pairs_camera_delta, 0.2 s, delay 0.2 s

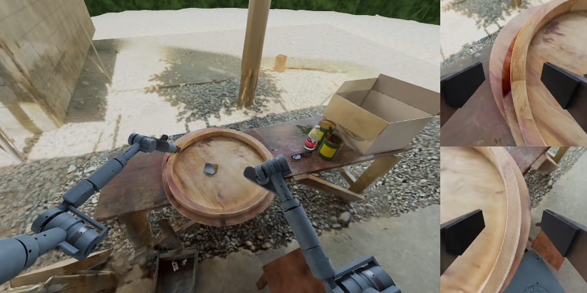R 207 179 861, 28 32 91, 82 41 -39, 88. L -267 8 1029, 20 11 97, 95 23 -22, 88. Base. Camera 909, 0 -71 -71

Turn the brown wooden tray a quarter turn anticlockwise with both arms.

R: position x=+0 y=+0 z=+0 rotation rx=+0.0 ry=+0.0 rz=+0.1 grip=-1 | L: position x=+0 y=+0 z=+0 | base forward=+8 left=+0 turn_left=-0.5
